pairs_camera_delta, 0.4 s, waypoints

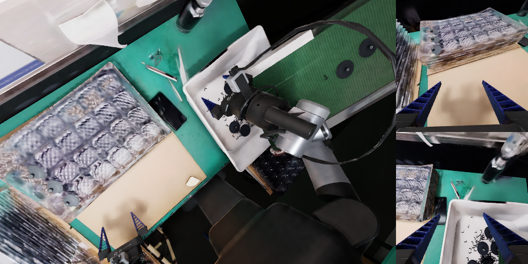R 54 -144 568, -68 -50 55, 66 -73 16, 103. L -296 332 644, -48 -81 33, 87 -40 29, 103. Camera 753, 36 13 -93

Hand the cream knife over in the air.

R: position x=-22 y=-13 z=+5 rotation rx=-1.5 ry=-0.3 rz=-1.6
